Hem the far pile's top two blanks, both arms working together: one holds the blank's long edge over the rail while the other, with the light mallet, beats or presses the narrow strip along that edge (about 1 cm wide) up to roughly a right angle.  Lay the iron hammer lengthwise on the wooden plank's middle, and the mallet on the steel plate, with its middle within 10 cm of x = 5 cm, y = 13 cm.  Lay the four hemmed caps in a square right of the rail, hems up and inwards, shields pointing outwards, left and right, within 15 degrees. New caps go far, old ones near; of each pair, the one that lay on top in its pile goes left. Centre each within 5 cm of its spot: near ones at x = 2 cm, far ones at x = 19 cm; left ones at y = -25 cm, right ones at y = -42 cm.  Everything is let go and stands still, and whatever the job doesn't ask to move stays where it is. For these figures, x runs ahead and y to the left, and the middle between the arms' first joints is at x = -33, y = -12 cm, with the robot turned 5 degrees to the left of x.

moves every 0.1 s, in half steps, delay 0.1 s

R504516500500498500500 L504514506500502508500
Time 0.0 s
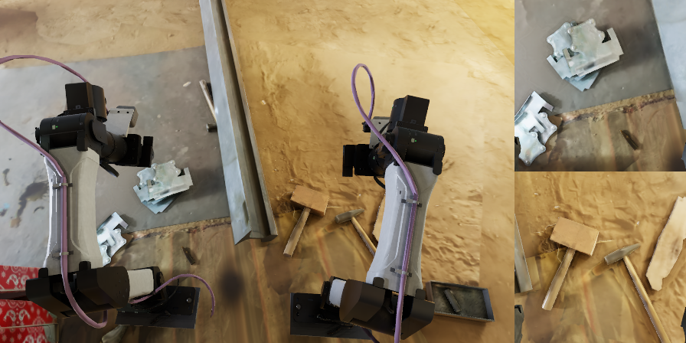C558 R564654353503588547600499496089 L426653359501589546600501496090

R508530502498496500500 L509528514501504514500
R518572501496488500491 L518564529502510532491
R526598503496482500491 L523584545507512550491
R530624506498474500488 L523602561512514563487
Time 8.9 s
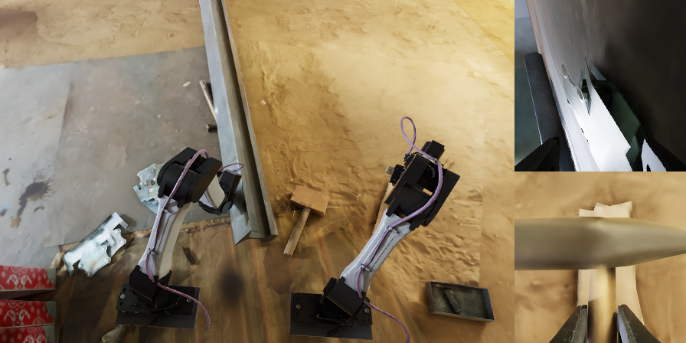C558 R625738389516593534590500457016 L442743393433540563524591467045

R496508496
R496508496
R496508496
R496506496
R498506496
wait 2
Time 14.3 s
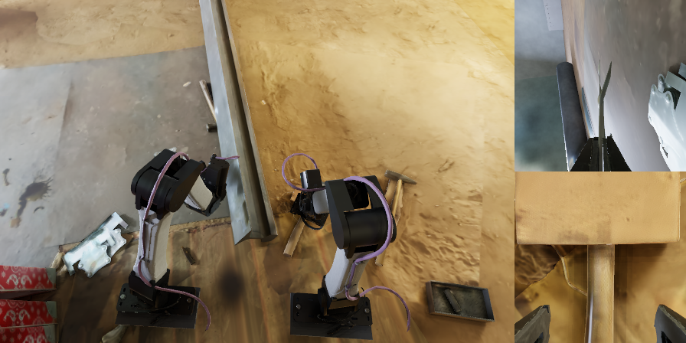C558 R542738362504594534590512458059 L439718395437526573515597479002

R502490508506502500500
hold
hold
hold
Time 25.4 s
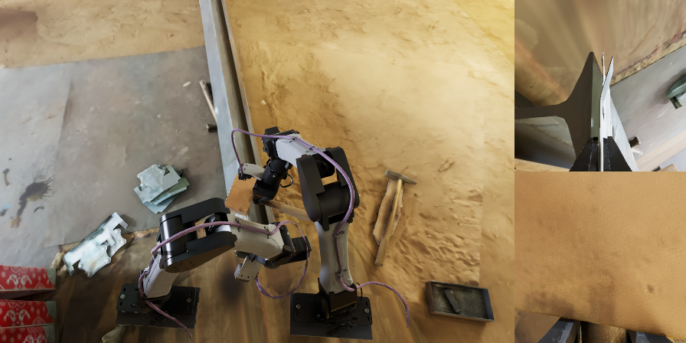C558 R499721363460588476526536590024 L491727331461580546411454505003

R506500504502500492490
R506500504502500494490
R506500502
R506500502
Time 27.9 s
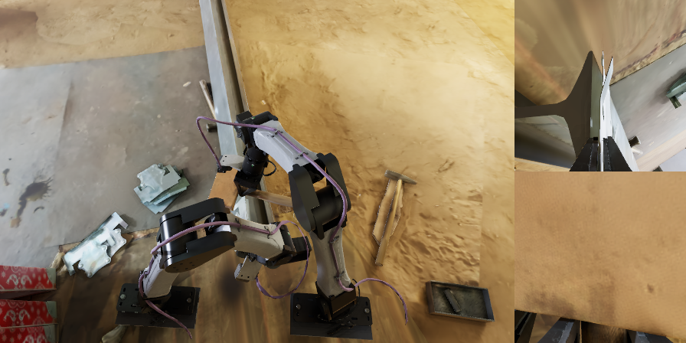C558 R489703361472593477525530592024 L491727331461580546412454505003

R500504502
R500504502
R500504502
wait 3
R506504504498500508490 L500502502502502498499
R512506503497500518490 L500502504
R524510507492498538490 L500502508506506496499
R534508506489496557490 L501502510510510493499
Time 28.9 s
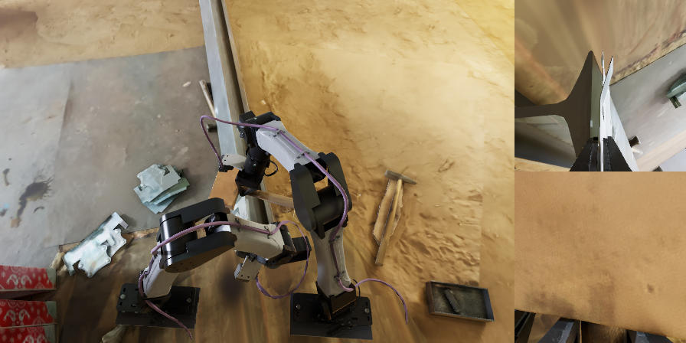C558 R490704361468592476524532591024 L491727331461579547412454505003

R526500507491494559490 L503502512510510491499
R512492505497492554490 L507500512508510492499
R492488498500492540490 L511496509505506490499
R479490489499490526490 L510494507503506490499
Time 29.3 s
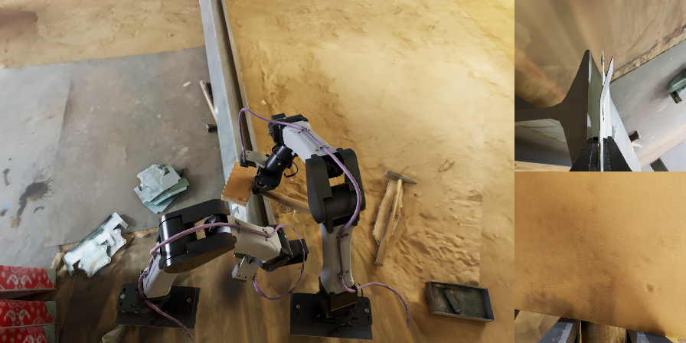C558 R498706364448581474518541589024 L490728332462578550412453506003

R520628493497492516490 L510494507503506490499
R562764503497496510490 L512494507503504490499
R562750501494496506490 L512494507503504490499
R544672506 L514494507503502490499
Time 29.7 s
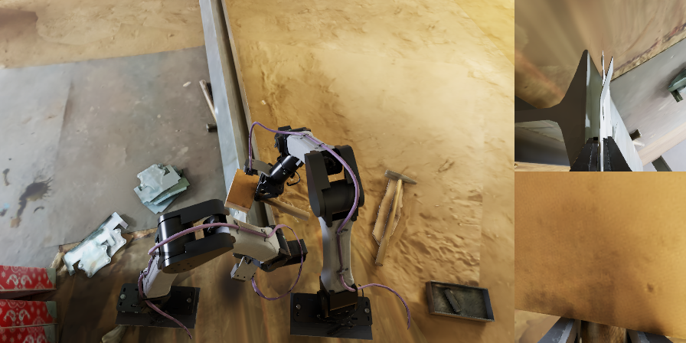C558 R500721363438572470512546588024 L490728332463578551412453508003

R488462499513490483490 L512494505504500492498
R449324487513488473490 L508494506504500494498
R451332489511490475490 L508494506504500494498
R465366484501498488490 L506494506
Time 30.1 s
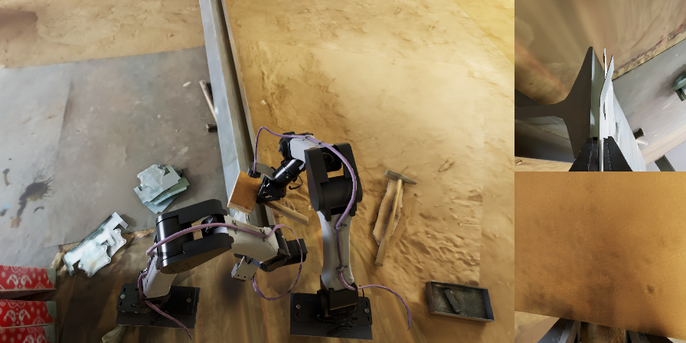C558 R498716365438574472509541591024 L490728332465578552411455509003

R502456472487504491490 L506496504
R522524467473508487490 L506498504
R519534475477504489490 L506498504
R513532481481502491490 L506498504
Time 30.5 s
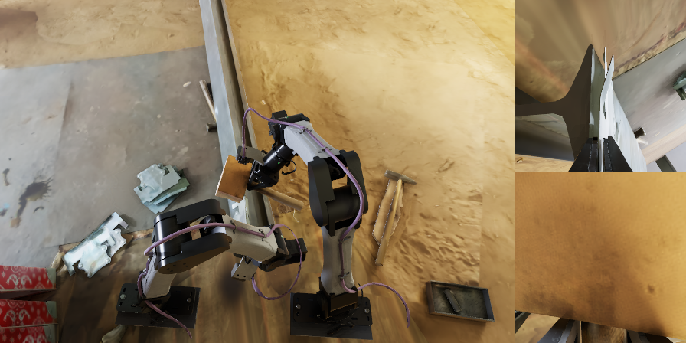C558 R494701364439576476508536593024 L490727332466578552411455509003

R509526485486502493490 L506498504
R505514490492502496490 L506498504
R504504496 L506498504
L506500504
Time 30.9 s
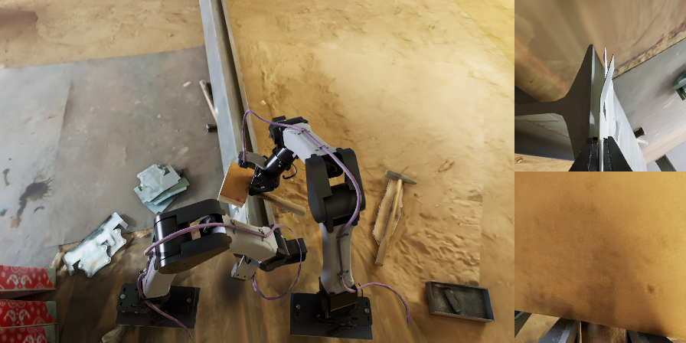C558 R495705362442576471511543590024 L490727332466578552411455509003

L506498504
R498496500 L506498502
R498496500 L504500502
L504500502
R498496500
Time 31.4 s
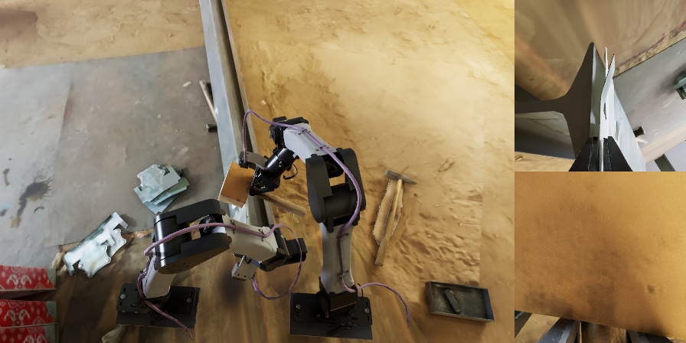C558 R495705362442576471511543590024 L491727332466578552411456508003

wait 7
R504500502499498512490 L504498502
R512502503497498522490 L504496502504502500498
R516504503494498532490 L506494502506502500498
R518510501492498538490 L506492502508504500498
R506512496492496533490 L506494502506504500498
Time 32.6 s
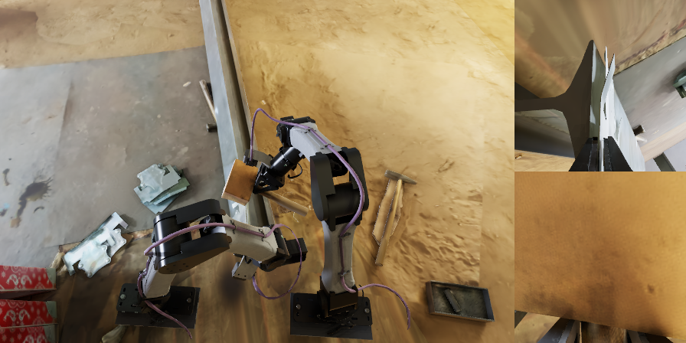C558 R498704364436571472509543590024 L491727333466578553411456508003

R495508490493496522490 L506496500
R504638494495496516490 L506498498
R516774495495496512490 L504498496
R518760497496496508490 L504498496
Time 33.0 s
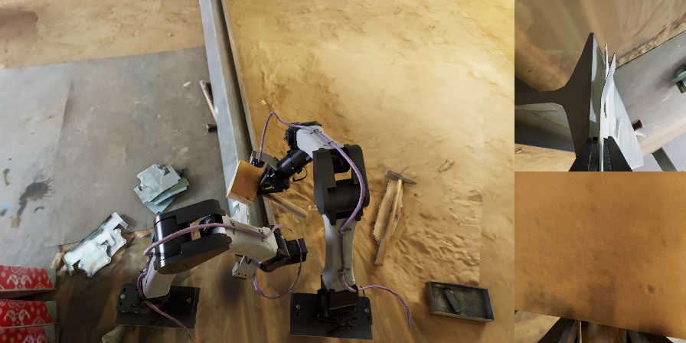C558 R500713363430564469504547588024 L491726333467576555411456507003

R516672505506498504490 L502500496
R500500500500500500490 L500500500500500500498
R500500500500500500490
hold
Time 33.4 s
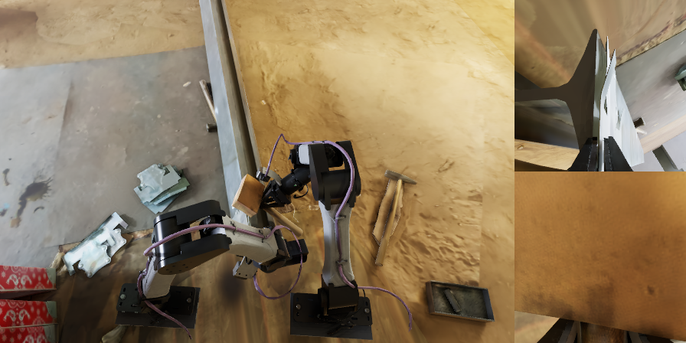C558 R502728362423554467503556583024 L492726334468576556410456508003

hold
R498484500502498496490
R496464500504496494490
R488416501511492489490
R482370501517490487490
R480364501517490489490
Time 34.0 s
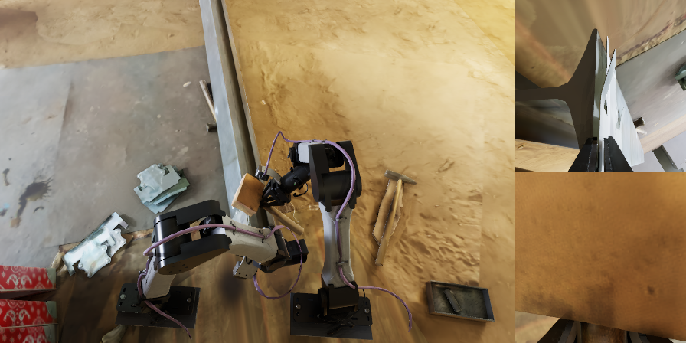C558 R501723362425557467504554584024 L492726334468576556410456508003

R484384499512492491490
R495440490500496494490
R503482484492498492490
R505498484492498492490
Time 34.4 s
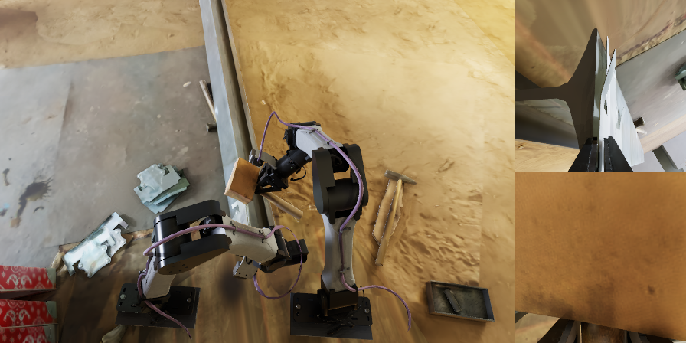C558 R498707364427562470502545589024 L492726334468576557410456508003

R501498490496498496490
R500496494
R500496494
R500496496
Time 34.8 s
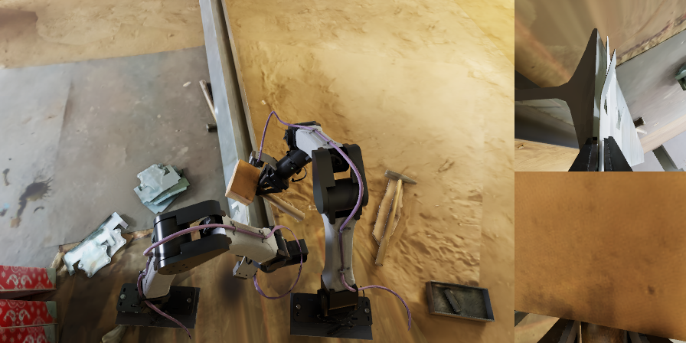C558 R499707363428562468502547588024 L492726334468576557410456508003

R498496498
hold
hold
hold
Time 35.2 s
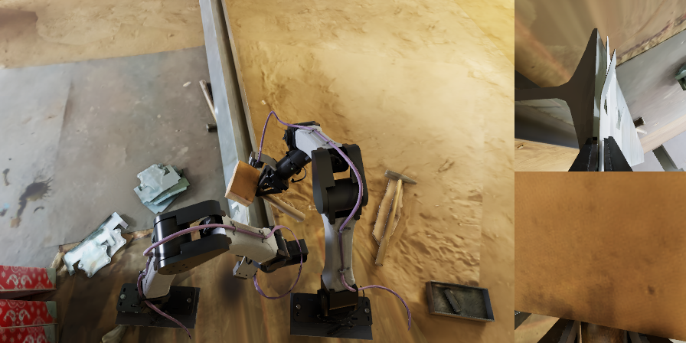C558 R499707362429562467502548587024 L492726334468576557410456508003

hold
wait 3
R516502499500508496490
R530504496498516492490
R572512490493536480490
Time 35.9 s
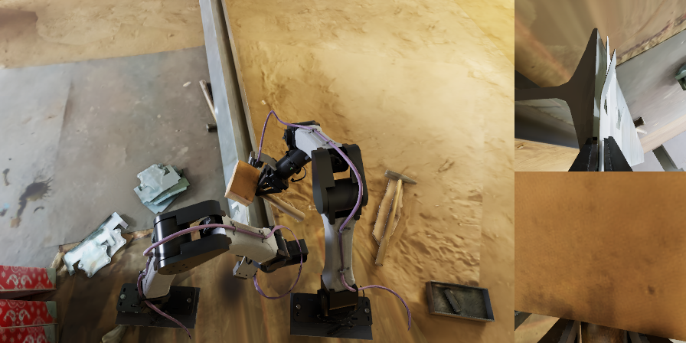C558 R499706362429563468503548587024 L492726334468576557410456508003

R608520488490554470490
R638526492490570461490
R646532496492576456490
R646538498489578453490
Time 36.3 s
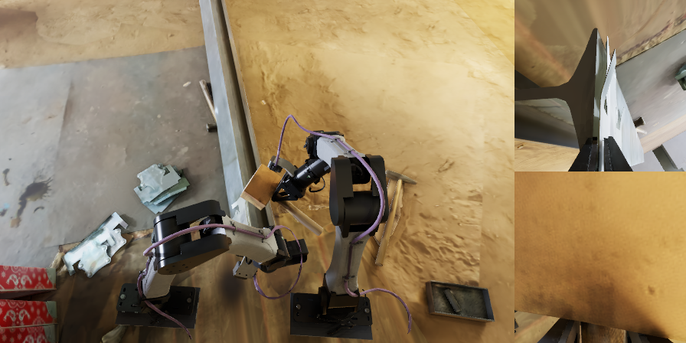C558 R515707358432571481532552579024 L492726334468576557410456508003

R648542498489578453490
R650546498487580451490
R652548496487580451490
R640558496489576451490 L498490500
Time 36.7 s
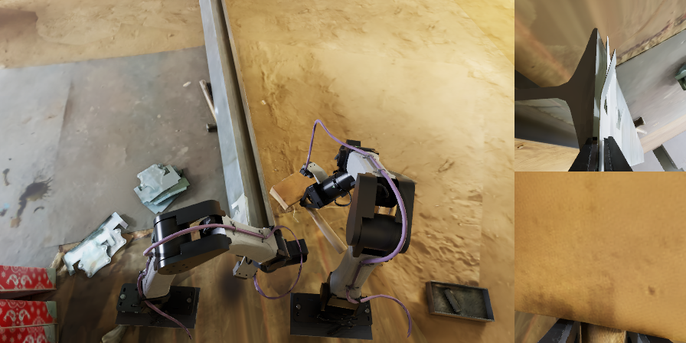C558 R537711355445584501571546554024 L492726334468576557410456508003

R628568497489572453490 L498480498
R604582502498548464490 L486444499
R589590507507530474490 L472414500
R569602514513514481490 L456376502500496494498
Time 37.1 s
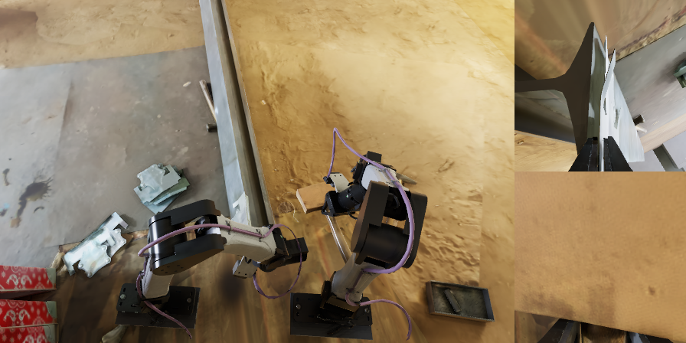C558 R554719352463592509591534525024 L492722334470576557410458508003

R557616515513506485490 L438358503498494492499
R547624515515500485490 L450350501490480464499
R545624518519498485490 L460354492481470443499
R539600522515498487490 L465370484470466430499
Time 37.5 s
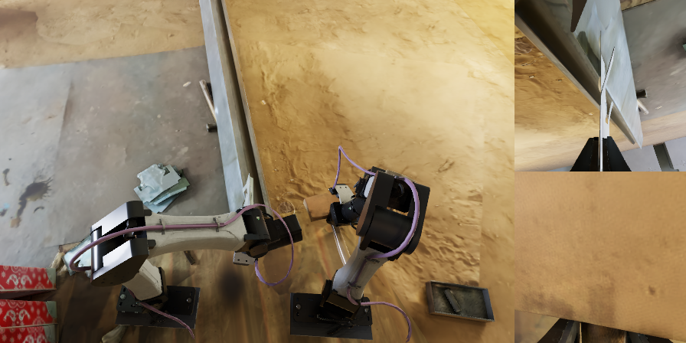C558 R559734351466593511593532521024 L495695337492579561401487504002

R535580524509498489490 L470392472462468422499
R527562523506498492490 L494422472451474419499
R523554519502498494490 L521442475447482413499
R523546515502498494490 L570468494443496405499
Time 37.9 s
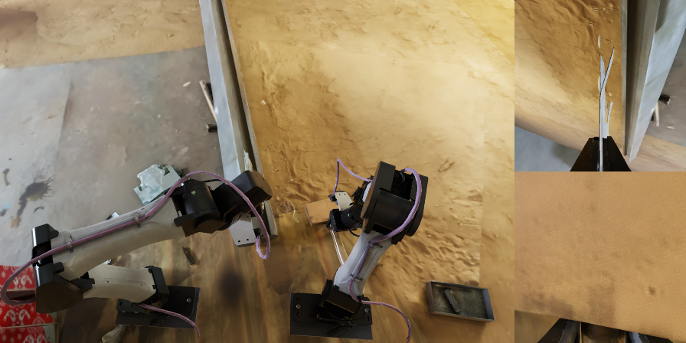C558 R561745352466593511593531521024 L496667339529576557409541492002

R519538509500498494490 L605482510442508399499
R516530505502500494490 L630522533442526397499
R516524503502500494490 L641556544444542397499
R516522501502500494528 L612608536451562403499
